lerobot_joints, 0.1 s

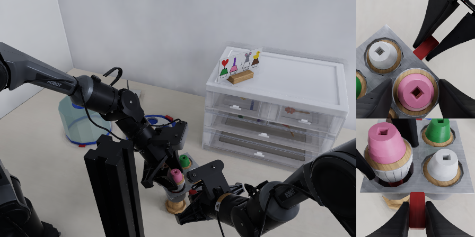R joints 45 97 -24 0 -29 0, 217 -16 76, 47 60 -64, 79 -61 0, 15. L joints -37 93 -45 -45 34 85, 227 42 112, 7 -51 -85, -99 -13 0, 44. Camera -199 -140 657, 72 30 -62, 38 -93 0
{"right_j1.pos": 44.8, "right_j2.pos": 96.9, "right_j3.pos": -23.7, "right_j4.pos": -0.2, "right_j5.pos": -28.7, "right_j6.pos": -0.1, "right_grip.pos": 15, "left_j1.pos": -36.9, "left_j2.pos": 92.9, "left_j3.pos": -45.3, "left_j4.pos": -45.1, "left_j5.pos": 34.1, "left_j6.pos": 84.9, "left_grip.pos": 44}

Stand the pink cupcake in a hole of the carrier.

{"right_j1.pos": 44.8, "right_j2.pos": 96.9, "right_j3.pos": -23.7, "right_j4.pos": -0.2, "right_j5.pos": -28.7, "right_j6.pos": -0.1, "right_grip.pos": 0, "left_j1.pos": -36.9, "left_j2.pos": 92.9, "left_j3.pos": -45.3, "left_j4.pos": -45.1, "left_j5.pos": 34.1, "left_j6.pos": 84.9, "left_grip.pos": 44}
